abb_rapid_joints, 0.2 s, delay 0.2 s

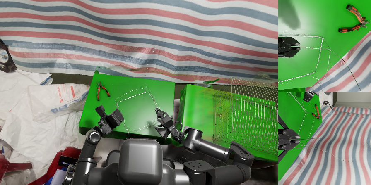R joints -27 -69 73 -129 -42 0 -32, 417 -114 219, 83 50 -24, 55 -80 23, 2. L joints 13 23 -7 -115 84 35 42, 439 153 81, 68 -28 -68, 26 -77 58, 4. Camera 15 4 1340, 43 0 -90, 2 -100 1
T_ROB_R: MoveAbsJ [-26.8,-69.3,73.1,-129.1,-42.2,-0.4,-31.7], vmax, fine, tool0;
T_ROB_R: g_MoveTo 1.7;
T_ROB_L: MoveAbsJ [12.9,23.0,-7.3,-115.4,84.3,34.8,41.9], vmax, fine, tool0;
T_ROB_L: g_MoveTo 3.7;

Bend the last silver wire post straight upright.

T_ROB_R: MoveAbsJ [-25.0,-69.9,73.5,-126.6,-42.1,-8.0,-29.6], vmax, fine, tool0;
T_ROB_R: g_MoveTo 0.0;
T_ROB_L: g_MoveTo 0.0;
